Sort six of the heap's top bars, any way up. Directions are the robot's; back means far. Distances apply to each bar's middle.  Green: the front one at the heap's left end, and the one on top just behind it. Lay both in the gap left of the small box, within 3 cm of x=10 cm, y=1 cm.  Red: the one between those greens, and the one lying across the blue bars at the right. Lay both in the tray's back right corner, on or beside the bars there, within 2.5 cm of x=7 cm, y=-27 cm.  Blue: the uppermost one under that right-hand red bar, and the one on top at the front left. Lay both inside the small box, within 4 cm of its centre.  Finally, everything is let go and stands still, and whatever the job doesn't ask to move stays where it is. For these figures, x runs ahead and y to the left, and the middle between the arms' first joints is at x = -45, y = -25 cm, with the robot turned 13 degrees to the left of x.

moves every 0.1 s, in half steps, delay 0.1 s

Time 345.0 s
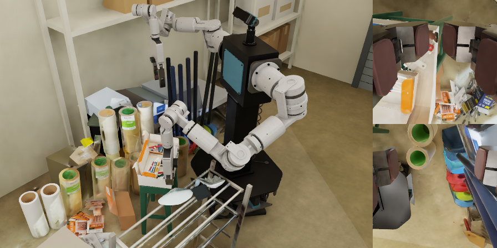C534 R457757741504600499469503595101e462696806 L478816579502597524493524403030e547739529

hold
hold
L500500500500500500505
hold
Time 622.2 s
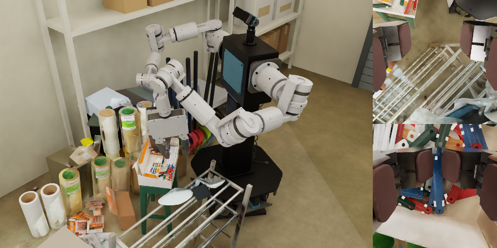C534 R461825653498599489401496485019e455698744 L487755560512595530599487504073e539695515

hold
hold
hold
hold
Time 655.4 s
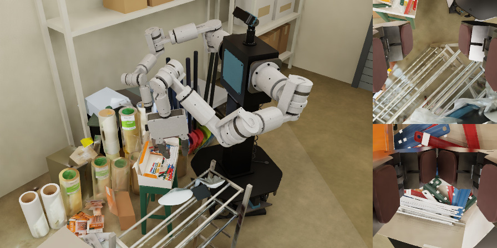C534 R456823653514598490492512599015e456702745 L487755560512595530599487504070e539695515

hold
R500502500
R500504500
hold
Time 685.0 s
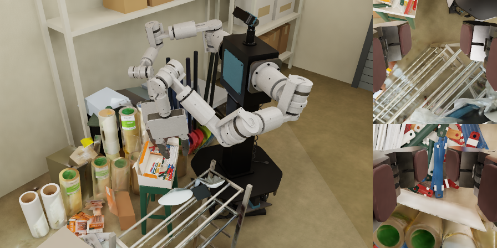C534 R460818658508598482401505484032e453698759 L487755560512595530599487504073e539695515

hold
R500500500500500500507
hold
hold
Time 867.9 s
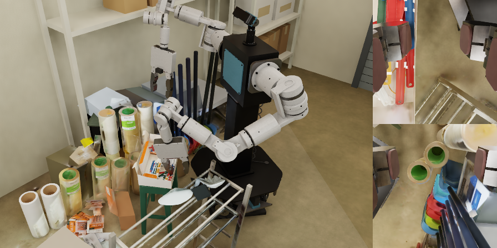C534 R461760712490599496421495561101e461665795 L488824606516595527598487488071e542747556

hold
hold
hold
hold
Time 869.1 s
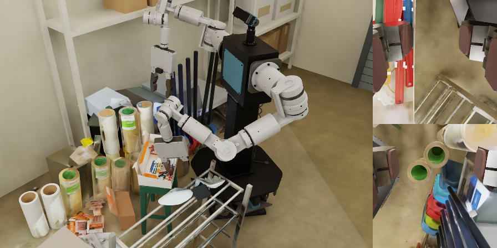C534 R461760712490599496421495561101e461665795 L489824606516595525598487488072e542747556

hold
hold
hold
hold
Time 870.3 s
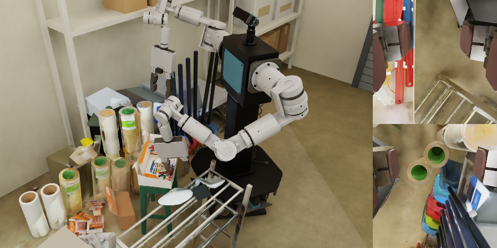C534 R461760712490599496421495561101e461665795 L489824606516595525598487488071e542747556

hold
hold
hold
hold
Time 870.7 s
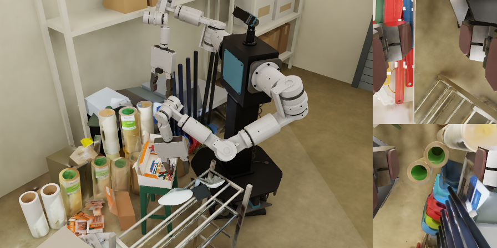C534 R461760712490599496421495561101e461665795 L489824606516595525598487488070e542747556

hold
hold
hold
hold
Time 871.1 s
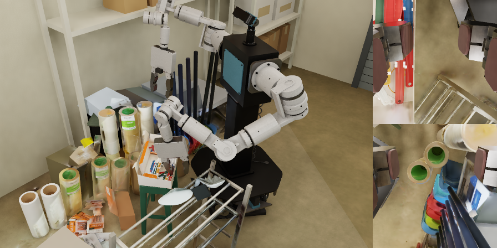C534 R461760712490599496421495561101e461665795 L489824606516595525598487488070e542747556

hold
hold
hold
hold
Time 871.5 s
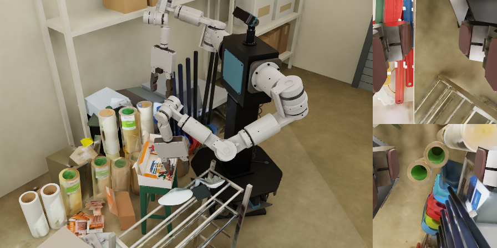C534 R461760712490599496421495561101e461665795 L489824606516595525598487488072e542747556

hold
hold
hold
hold
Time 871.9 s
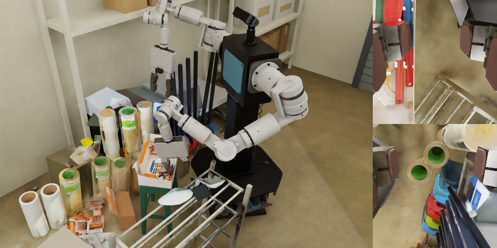C534 R461760712490599496421495561101e461665795 L489824606516595525598487488073e542747556

hold
hold
hold
hold
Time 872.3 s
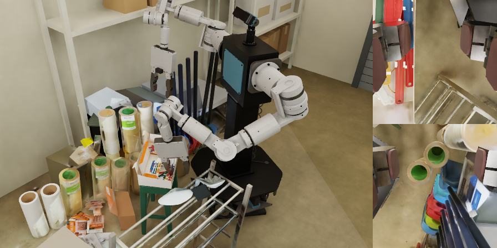C534 R461760712490599496421495561101e461665795 L489824606516595525598487488073e542747556

hold
hold
hold
hold
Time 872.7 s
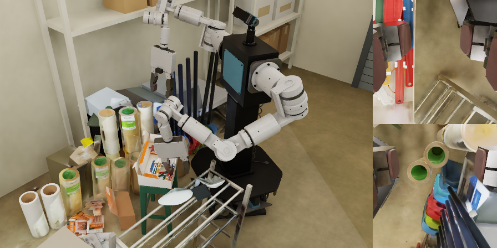C534 R461760712490599496421495561101e461665795 L489824606516595525598487488071e542747556

hold
hold
hold
hold
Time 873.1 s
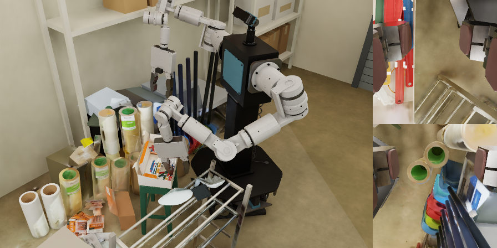C534 R461760712490599496421495561101e461665795 L489824606516595525598487488070e542747556

hold
hold
hold
hold
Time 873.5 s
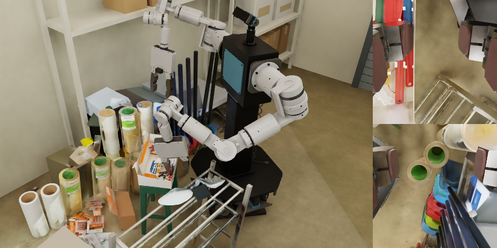C534 R461760712490599496421495561101e461665795 L489824606516595525598487488070e542747556

hold
hold
L502502499
L504502498
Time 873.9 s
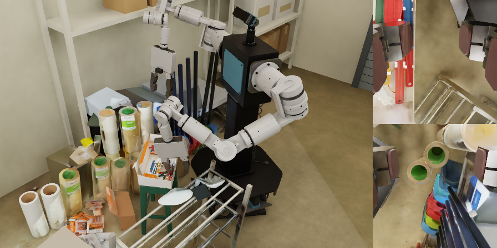C534 R461760712490599496421495561101e461665795 L489824606516595525598487488072e542747556

L504502498
L504502500
L504502500
hold
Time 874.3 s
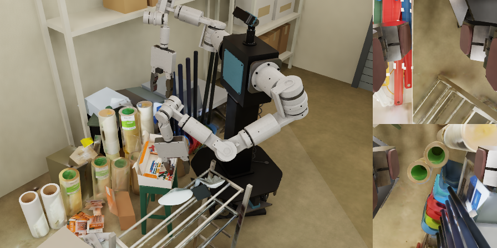C534 R461760712490599496421495561101e461665795 L489824607516595525598487488073e542747557

hold
hold
hold
hold
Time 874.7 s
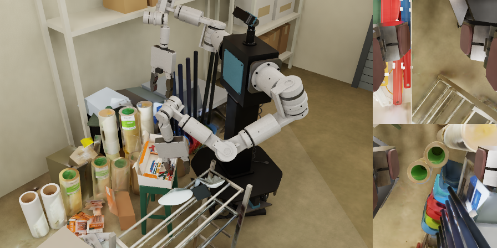C534 R461760712490599496421495561101e461665795 L489825606516596525598487488072e543748556

hold
hold
hold
hold
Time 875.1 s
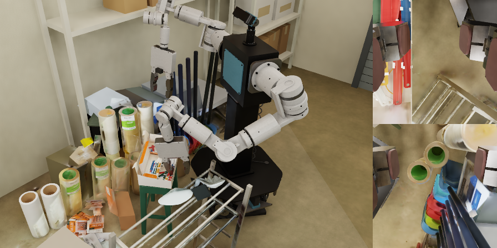C534 R461760712490599496421495561101e461665795 L489825606516596525598487488071e543748556

hold
hold
hold
hold
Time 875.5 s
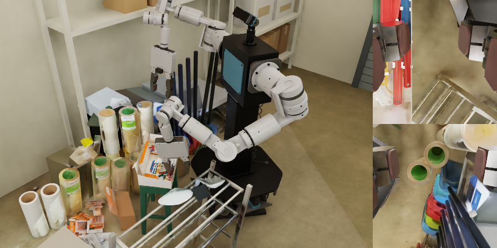C534 R461760712490599496421495561101e461665795 L489825606516596525598487488071e543748556

hold
hold
hold
hold
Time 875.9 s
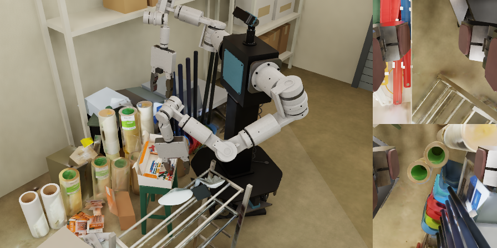C534 R461760712490599496421495561101e461665795 L489825606516596525598487488072e543748556

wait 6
L497500499
hold
L497500499
L496500502
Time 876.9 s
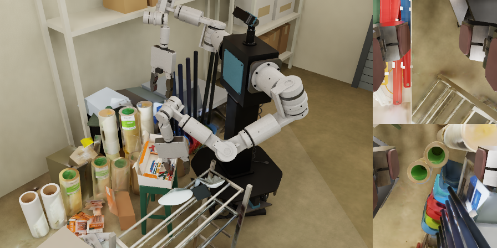C534 R461760712490599496421495561101e461665795 L489825606516596525598487488072e543748556

hold
L497500499
L496502497
L496502500
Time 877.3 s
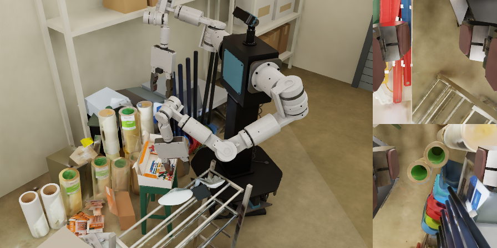C534 R461760712490599496421495561101e461665795 L489825606516596525598486488072e542747556

L496500500
hold
L497500499
hold
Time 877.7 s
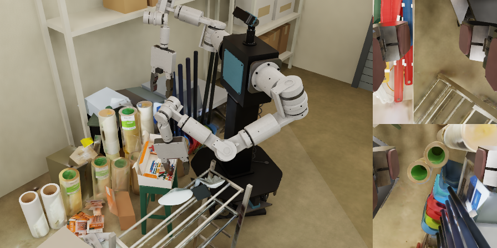C534 R461760712490599496421495561101e461665795 L489825605516596525598486488072e542747556

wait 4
L500502500
hold
L501504502
L501504502
L500504500
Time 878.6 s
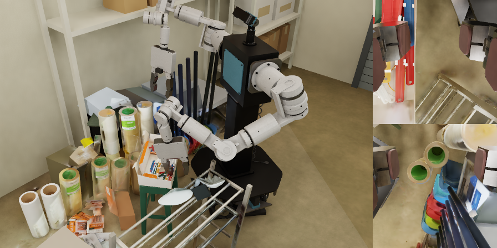C534 R461760712490599496421495561101e461665795 L488825605516596525598487488072e542747556

hold
hold
hold
hold
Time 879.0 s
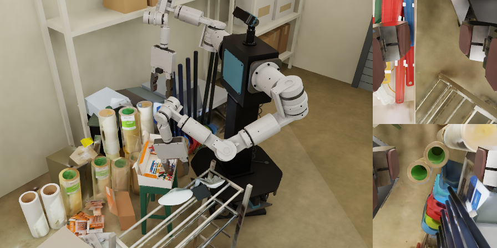C534 R461760712490599496421495561101e461665795 L488825605516596525598487488072e542747556

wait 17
L502500499
L504500500
hold
hold
L502500499
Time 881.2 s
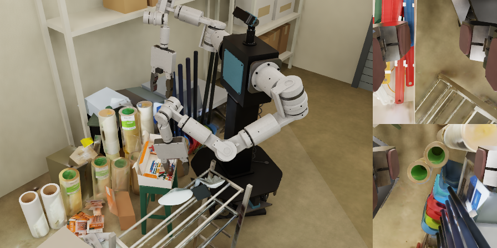C534 R461760712490599496421495561101e461665795 L488826606516596525598487488072e542747556

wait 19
L500500500
L501500497
hold
hold
L502498499
hold
hold
hold
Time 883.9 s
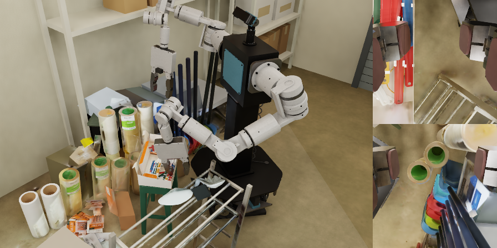C534 R461760712490599496421495561101e461665795 L489826606516596525598487488072e543748556

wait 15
L500500500502500499500
L500500500506500499500
L499498498508498498500
L501500497506498499500
L501500497506498499500
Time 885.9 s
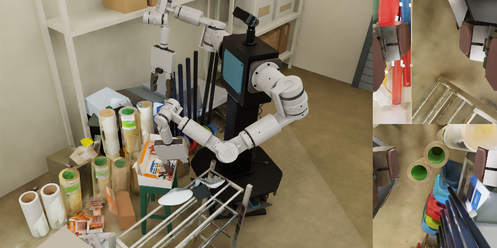C534 R461760712490599496421495561101e461665795 L489825605517594528598486488072e543748555

L499500498508498498500
hold
hold
hold
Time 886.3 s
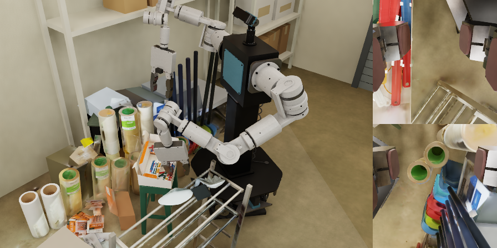C534 R461760712490599496421495561101e461665795 L489825605517593532598486488072e544748553

hold
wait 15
L498502501
L497502499
L498500496
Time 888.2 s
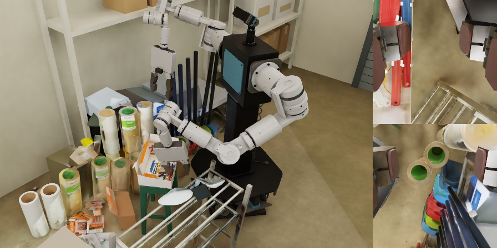C534 R461760712490599496421495561101e461665795 L489825605517593532598486488072e544748553

L499500494
hold
hold
hold
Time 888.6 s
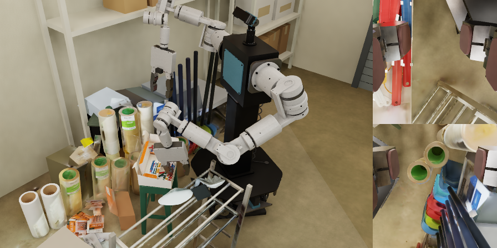C534 R461760712490599496421495561101e461665795 L489825605517593533598486488072e544748553

hold
hold
hold
L498500496
L498500496
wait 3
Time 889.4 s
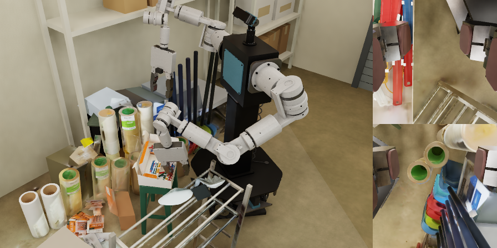C534 R461760712490599496421495561101e461665795 L489825604517593533598487487072e544748553

hold
L497494499487502501500
L496490500475504503500
L496486500470504503500
L500486500470504503500
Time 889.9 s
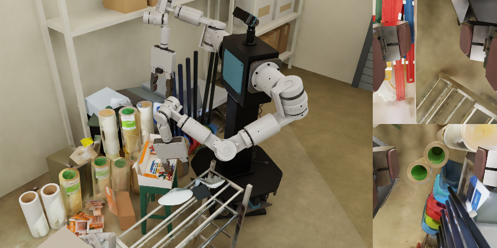C534 R461760712490599496421495561101e461665795 L488824605516596522598486487072e541746557

L499486498469504505500
L500486500469504505500
L500488500470504503500
L499488498470506503500
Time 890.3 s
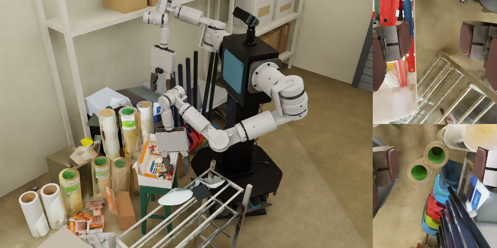C534 R461760712490599496421495561101e461665795 L488822604514599500598486487072e537742567

L498490496471504505500
L498490496473504504500
L498492496477504502500
L497492495478502504500
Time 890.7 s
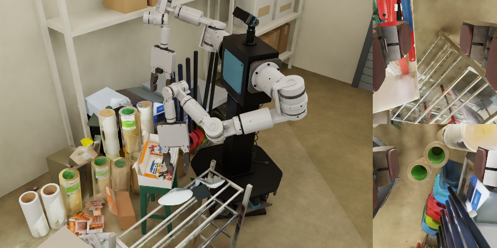C534 R461760712490599496421495561101e461665795 L488820604511597480598486486072e534738578

L500494496479502503500
L500496496483502501500
L499498498492502502500
hold
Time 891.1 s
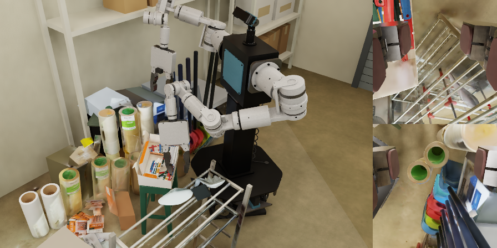C534 R461760712490599496421495561101e461665795 L488819601509594467598486488073e533736585

hold
hold
hold
hold
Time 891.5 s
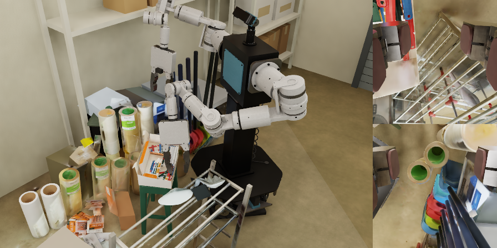C534 R461760712490599496421495561101e461665795 L488819602509594466598486488073e533736586

hold
hold
hold
hold
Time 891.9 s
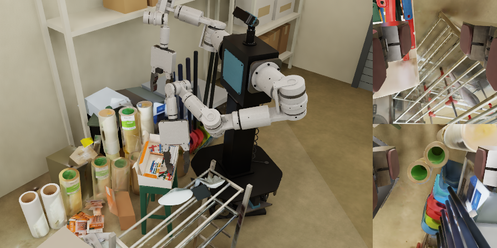C534 R461760712490599496421495561101e461665795 L488819602509594466598486488071e533736586

hold
hold
hold
hold
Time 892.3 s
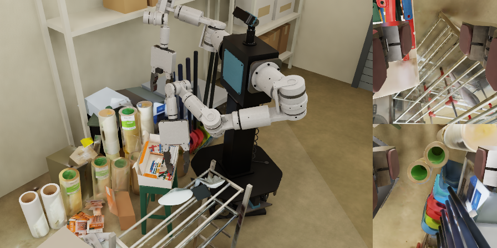C534 R461760712490599496421495561101e461665795 L488819602509594466598486488070e533736586

hold
hold
hold
hold
